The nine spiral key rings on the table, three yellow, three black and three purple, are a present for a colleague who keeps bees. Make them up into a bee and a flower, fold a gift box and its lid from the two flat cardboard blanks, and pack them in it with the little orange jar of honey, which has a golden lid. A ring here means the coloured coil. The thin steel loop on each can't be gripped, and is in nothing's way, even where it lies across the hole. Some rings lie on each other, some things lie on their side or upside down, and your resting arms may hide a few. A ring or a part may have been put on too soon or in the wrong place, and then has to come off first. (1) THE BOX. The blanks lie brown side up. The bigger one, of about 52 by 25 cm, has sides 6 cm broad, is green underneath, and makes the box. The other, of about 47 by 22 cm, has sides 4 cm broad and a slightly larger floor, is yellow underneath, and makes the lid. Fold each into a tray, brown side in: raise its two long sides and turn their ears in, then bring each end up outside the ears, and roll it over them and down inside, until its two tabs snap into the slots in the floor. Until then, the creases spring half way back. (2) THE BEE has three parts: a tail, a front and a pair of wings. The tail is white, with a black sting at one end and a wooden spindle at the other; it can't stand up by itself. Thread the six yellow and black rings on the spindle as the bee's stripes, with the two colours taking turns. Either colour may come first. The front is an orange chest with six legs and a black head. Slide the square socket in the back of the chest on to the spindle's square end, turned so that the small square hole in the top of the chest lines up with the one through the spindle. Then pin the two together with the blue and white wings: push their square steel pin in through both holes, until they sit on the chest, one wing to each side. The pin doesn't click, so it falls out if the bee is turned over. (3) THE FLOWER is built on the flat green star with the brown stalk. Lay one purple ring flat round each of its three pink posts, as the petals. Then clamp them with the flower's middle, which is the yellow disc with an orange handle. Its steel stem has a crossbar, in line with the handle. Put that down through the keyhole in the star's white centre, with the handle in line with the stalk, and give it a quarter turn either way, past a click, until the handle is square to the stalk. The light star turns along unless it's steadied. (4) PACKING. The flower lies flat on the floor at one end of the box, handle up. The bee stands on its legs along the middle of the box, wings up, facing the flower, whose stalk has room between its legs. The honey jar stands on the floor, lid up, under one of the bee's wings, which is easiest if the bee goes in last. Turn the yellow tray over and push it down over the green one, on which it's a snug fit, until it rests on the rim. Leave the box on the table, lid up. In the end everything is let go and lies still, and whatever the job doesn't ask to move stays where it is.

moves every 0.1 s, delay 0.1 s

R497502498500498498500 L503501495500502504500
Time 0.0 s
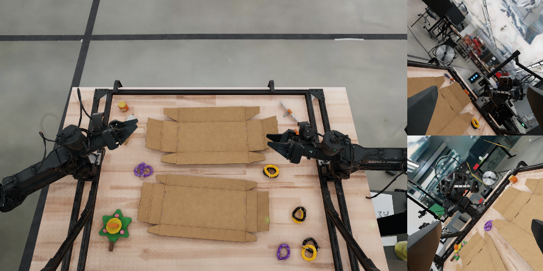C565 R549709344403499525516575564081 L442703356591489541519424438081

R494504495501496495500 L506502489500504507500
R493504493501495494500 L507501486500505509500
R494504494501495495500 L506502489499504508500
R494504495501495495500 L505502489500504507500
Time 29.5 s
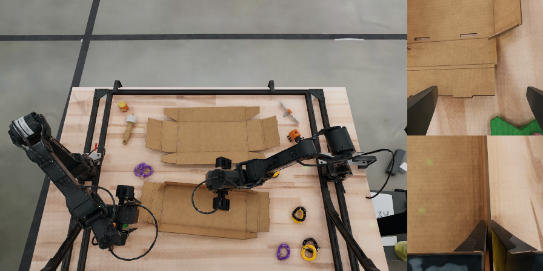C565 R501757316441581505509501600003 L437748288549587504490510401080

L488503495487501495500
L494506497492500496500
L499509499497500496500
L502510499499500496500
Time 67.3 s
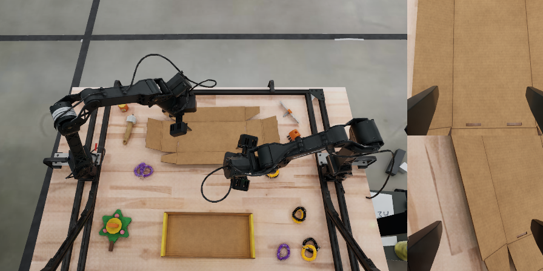C565 R525739339468586540517464592080 L484735375548588500501499400079

R498499510503493500500
R499500508502495499500
R499499509502495499500
R499499509503495500500
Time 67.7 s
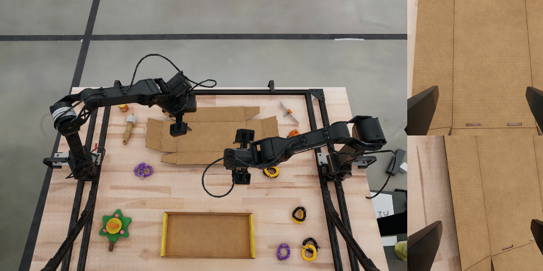C565 R524739343465585540508460591080 L484735375548588500501499400079

R499500507502496500500
R499500506502496500500
R499499506502496499500
R500500505502497499500
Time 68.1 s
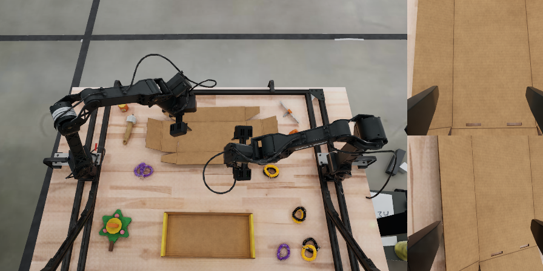C565 R523738345463584540503457590080 L484735375548588500501499400079

R500499506501497500500
R499499505
R500500502
hold
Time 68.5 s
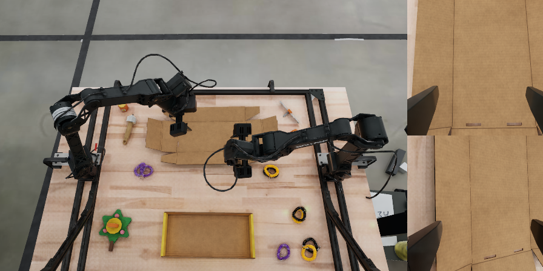C565 R523738347462583540500457590080 L484735375548588500501499400079

hold
hold
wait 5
R495504500501499500500 L502505501500500500485
R491508499502499500500 L504509502500500500485
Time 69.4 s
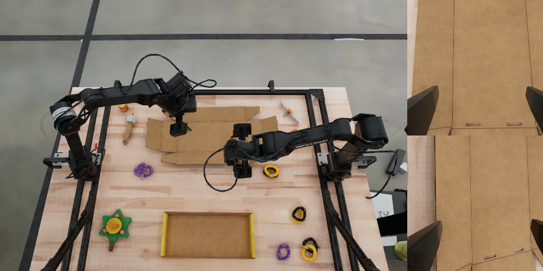C565 R523739347462583540500457590080 L484736375548588500501499400075

R488509499502499501500 L505511502500500500490
R488509499502500502500 L504511503
R487508499 L504511503500500500483
R487508499502499501500 L505510502500500500483
